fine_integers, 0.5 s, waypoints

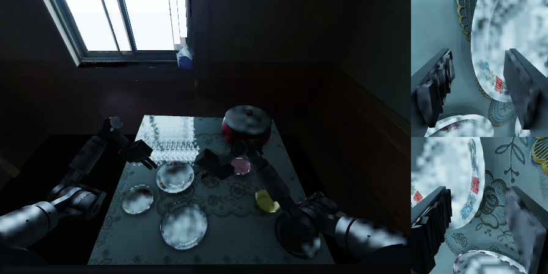R 559 24 108, 14 55 -82, -20 -80 -57, 35. L 625 277 84, -14 -56 -82, -20 -79 58, 34. Base. Camera 59 0 864, 71 -1 -70, 0 -100 0
55920,2364,10817,-25178,3127,-961,3470,62469,27731,8356,25100,-3102,-998,3442,0,0,0

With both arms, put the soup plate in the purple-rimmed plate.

57305,6521,4536,-25176,3133,-958,3404,62036,25104,4465,25099,-3105,-996,3406,0,-19,-6
